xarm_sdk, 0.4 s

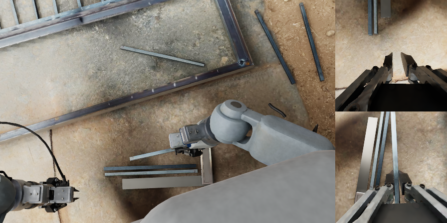R 240 -32 74, 3 41 -91, 100 -9 0, 11. L 198 296 79, -11 -41 -91, -96 27 0, 18. Camera 109 41 1181, 22 -7 -97, -30 -95 0
right.set_servo_cartesian([239.7, -32.1, 74.3, -179.9, -24.0, 84.7])
right.set_gripper_position(92)
left.set_servo_cartesian([198.0, 295.5, 79.2, -180.0, -25.0, -105.6])
left.set_gripper_position(149)

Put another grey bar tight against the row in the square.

right.set_servo_cartesian([241.9, 42.3, 77.9, -180.2, -24.6, 76.2])
right.set_gripper_position(0)
left.set_servo_cartesian([198.1, 295.4, 79.3, -180.0, -24.9, -105.5])
left.set_gripper_position(144)
